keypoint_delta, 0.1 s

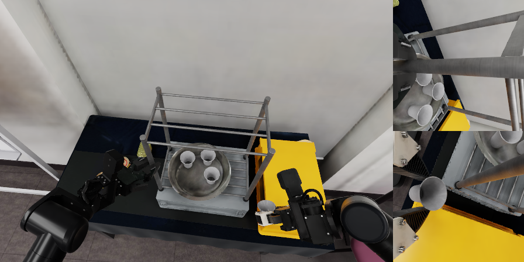R 258 838 225, -7 95 31, 97 0 23, 52. L -149 702 361, 55 47 69, 78 0 -63, 18. Camera 1051, 0 82 58, 100 0 0

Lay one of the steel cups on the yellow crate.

R513503508542502504462502484 L500500500486500511514500488
